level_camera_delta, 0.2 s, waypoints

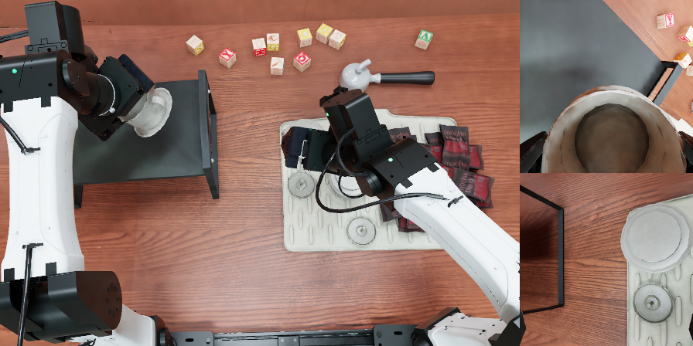R 71 714 314, -39 80 45, 90 43 3, 100. L -228 617 362, 18 89 41, 69 -41 59, 76. Camera 895, -3 94 35, 100 3 0

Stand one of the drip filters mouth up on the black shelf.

R498523516498501477501 L452508517500497524459
